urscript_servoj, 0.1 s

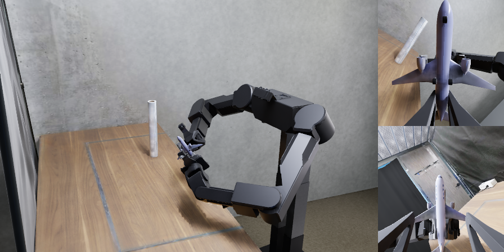R joints -24 65 57 -120 -89 16 -29, 470 -163 216, 65 67 35, 71 -38 -60, 69. L joints 52 -18 -74 77 110 -50 -31, 475 -107 184, -34 -92 18, -71 38 60, 15. Torso joints 60. Base. Camera 1169 1185 852, -44 -83 -34, -89 46 0
servoj([-0.4193, 1.1288, 0.9941, -2.0984, -1.5583, 0.2708, -0.5097]) # right
rq_move(79) # right
servoj([0.9148, -0.3103, -1.2937, 1.3390, 1.9140, -0.8762, -0.5489]) # left
rq_move(217) # left
set_torso([0.060])
set_base([0.000, 0.000, 0.0000])

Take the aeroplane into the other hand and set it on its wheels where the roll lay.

servoj([-0.4193, 1.1280, 0.9941, -2.0944, -1.5610, 0.2708, -0.5081]) # right
rq_move(77) # right
servoj([0.9127, -0.3103, -1.2910, 1.3390, 1.9140, -0.8762, -0.5483]) # left
rq_move(255) # left
set_base([0.000, 0.000, -0.0004])
